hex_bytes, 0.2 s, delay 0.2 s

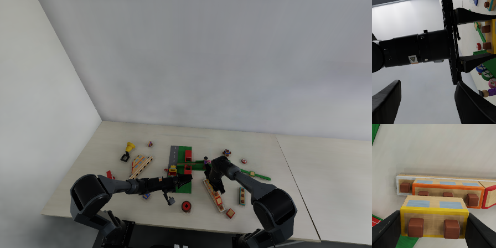R 170 803 326, -1 100 1, 43 1 -90, 63. L 39 686 298, 97 1 25, -7 97 23, 56. Camera 906, 2 72 69, 100 -3 0

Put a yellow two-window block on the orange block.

809802801800800800C758008008008008008006F6
